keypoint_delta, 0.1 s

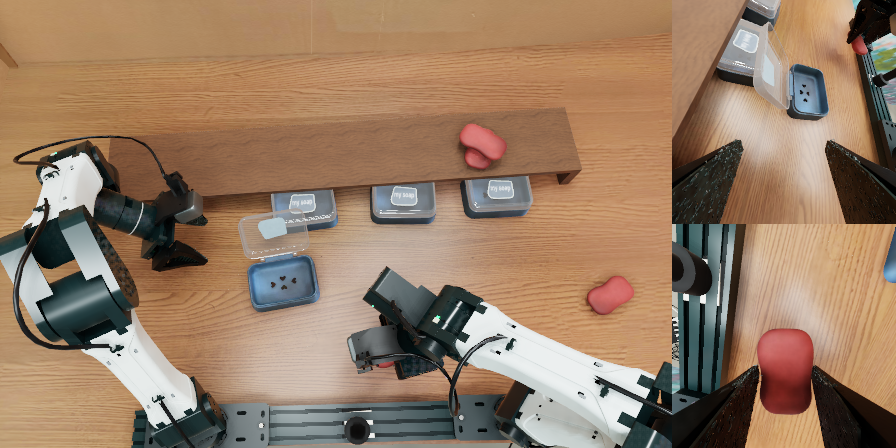R 97 837 95, -18 98 -6, -27 1 96, 50. L -241 809 275, 73 67 -10, 17 -32 -93, 81. Camera 903, -1 94 35, 100 1 0

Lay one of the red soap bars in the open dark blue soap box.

R500499501497499505499499496 L500500500499501504501499496
